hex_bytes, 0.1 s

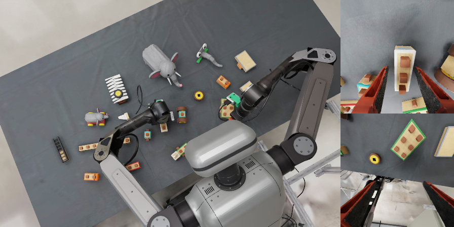R 303 1116 219, 1 99 -12, 79 6 60, 98. L -43 1253 222, -1 100 0, 98 1 20, 52. Camera 1281, 0 98 21, 100 0 0

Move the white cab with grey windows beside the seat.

80080080080080080001B8008037F6800800800D05
